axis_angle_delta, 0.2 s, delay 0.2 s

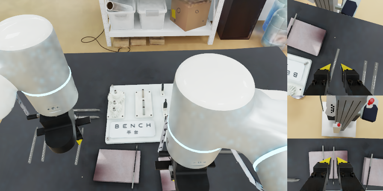R 368 -67 54, 0 0 -100, -3 100 0, 13. L 475 235 56, 0 0 -100, -28 96 0, 23. Camera 182 24 592, 66 0 -75, -1 -100 -1

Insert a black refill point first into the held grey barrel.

right position: 0.0 0.0 0.0; gripper: 1.3
left position: -1.3 -0.4 -1.2; rotation: 0.01 0.02 -1.00 15.4
